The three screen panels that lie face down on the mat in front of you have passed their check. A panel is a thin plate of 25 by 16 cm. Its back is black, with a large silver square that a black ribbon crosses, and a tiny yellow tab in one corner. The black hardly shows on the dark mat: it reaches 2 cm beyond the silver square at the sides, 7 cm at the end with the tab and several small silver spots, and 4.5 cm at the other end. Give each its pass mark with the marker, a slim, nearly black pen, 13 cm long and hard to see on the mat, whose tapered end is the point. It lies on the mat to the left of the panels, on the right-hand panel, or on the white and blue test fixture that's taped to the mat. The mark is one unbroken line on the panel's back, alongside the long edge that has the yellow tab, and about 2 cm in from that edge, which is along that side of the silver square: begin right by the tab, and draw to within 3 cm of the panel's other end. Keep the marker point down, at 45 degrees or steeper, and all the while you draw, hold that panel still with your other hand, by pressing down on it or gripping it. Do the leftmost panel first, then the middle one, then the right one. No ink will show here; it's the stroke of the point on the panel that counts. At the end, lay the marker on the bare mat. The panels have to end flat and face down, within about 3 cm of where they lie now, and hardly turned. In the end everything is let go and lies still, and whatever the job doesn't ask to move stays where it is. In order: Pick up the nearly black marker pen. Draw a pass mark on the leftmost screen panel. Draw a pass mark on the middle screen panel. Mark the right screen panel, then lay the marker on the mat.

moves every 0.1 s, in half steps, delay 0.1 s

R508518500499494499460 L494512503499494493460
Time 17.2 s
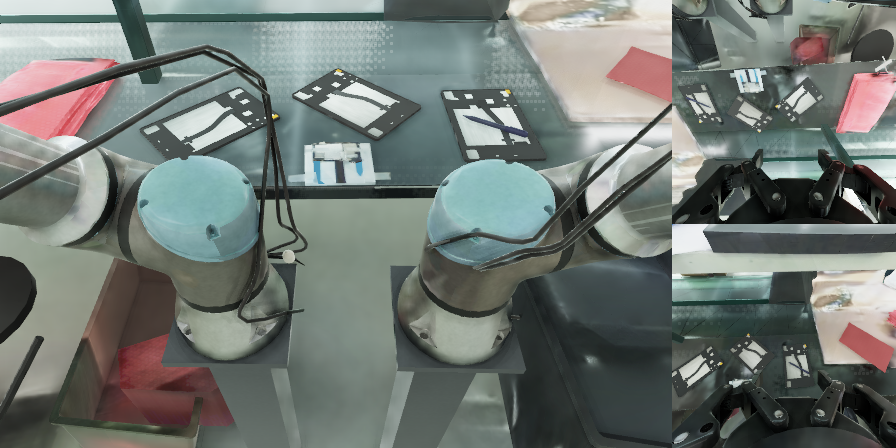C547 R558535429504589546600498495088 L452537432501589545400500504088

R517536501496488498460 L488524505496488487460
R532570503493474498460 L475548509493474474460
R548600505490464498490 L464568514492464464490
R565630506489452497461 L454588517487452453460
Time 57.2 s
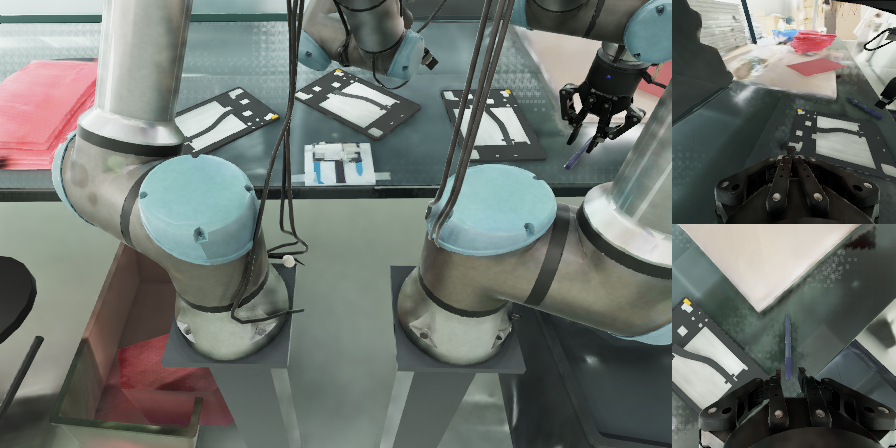C547 R610624418502600502572500431030 L551619475569570521529500404000

R501444501
R501466501
R501482501
R501490501
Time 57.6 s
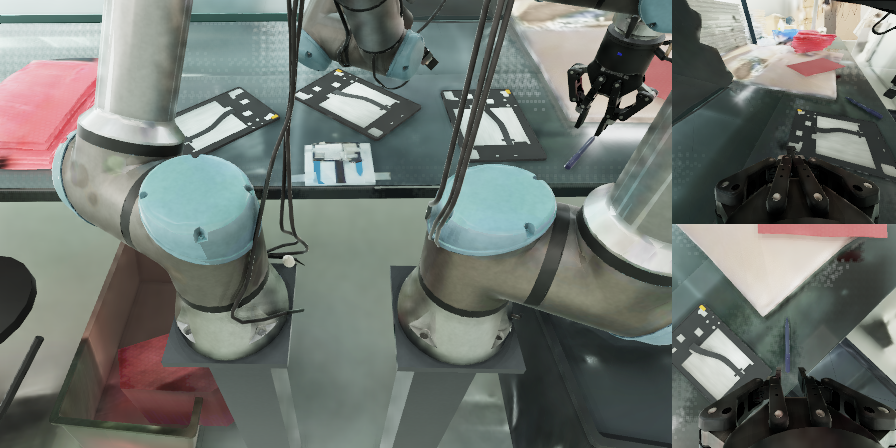C547 R610618418502600502572500431030 L551619475569570521529500404000

hold
hold
R500504500
R500506500
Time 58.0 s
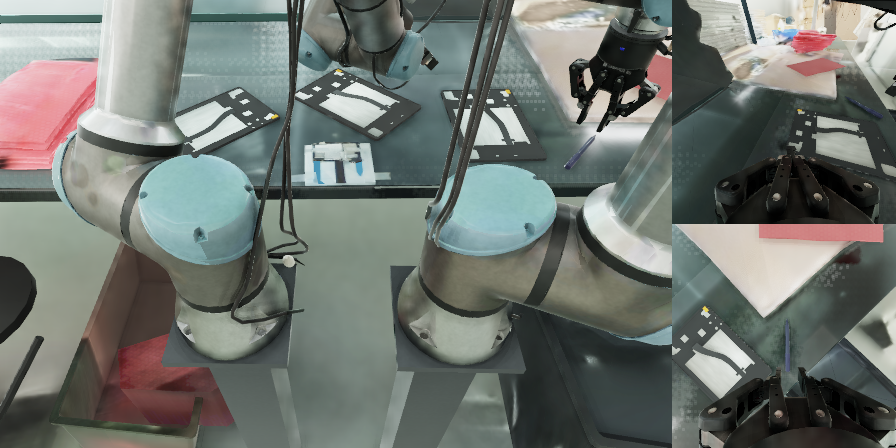C547 R611616418503600502572500431030 L551619475569570521529500404000

R500506500
R499506499
R499506496
R499504499
hold
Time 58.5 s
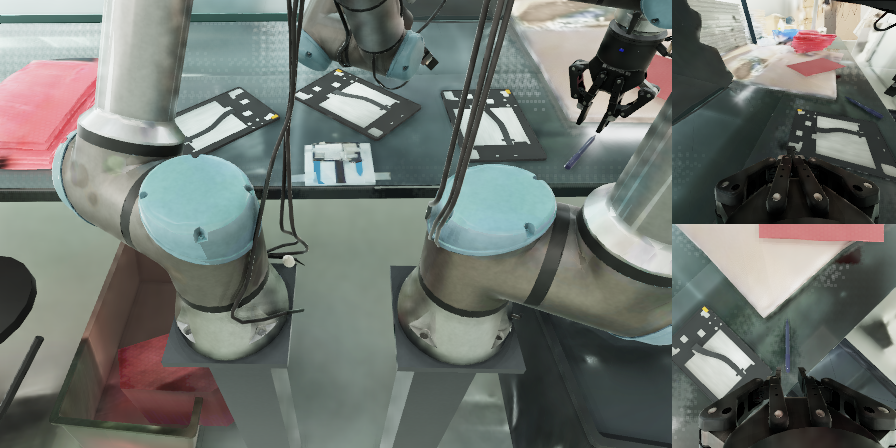C547 R611617418503600502572500431030 L551619475569570521529500404000

hold
hold
hold
hold
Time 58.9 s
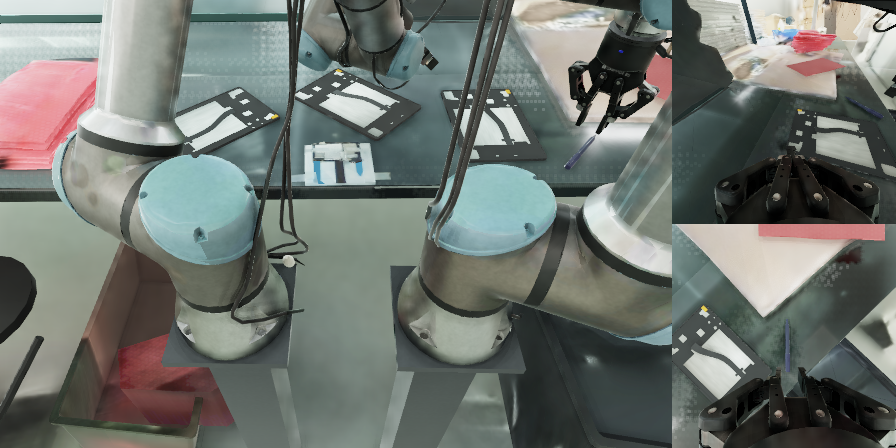C547 R610617418502600502572500431030 L552619475569570521529500404000

hold
hold
hold
hold
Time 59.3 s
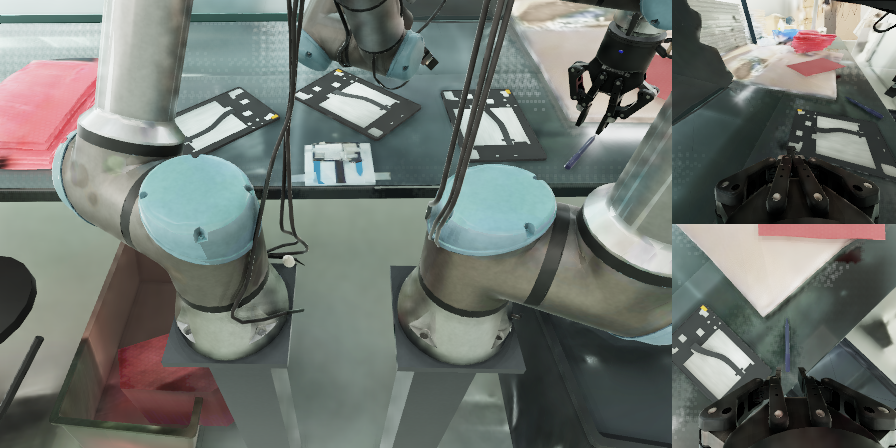C547 R610617418502600502572500431030 L552619475569570521529500404000

hold
hold
hold
hold
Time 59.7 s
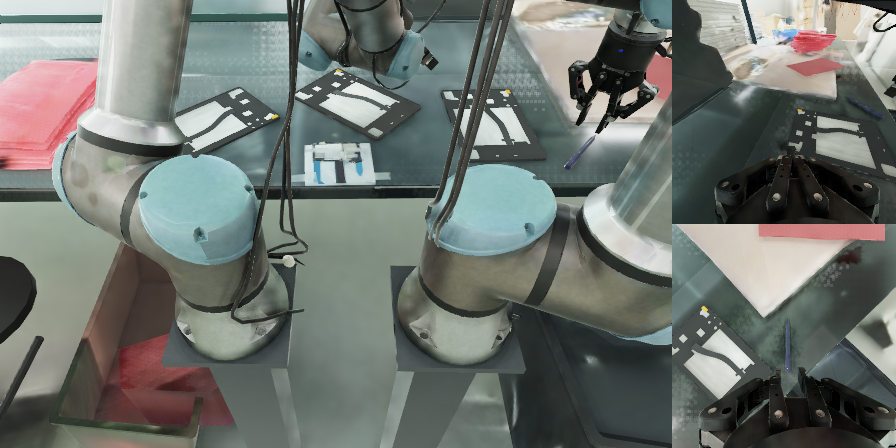C547 R610617418502600502572500431030 L552619475569570521529500404000

done
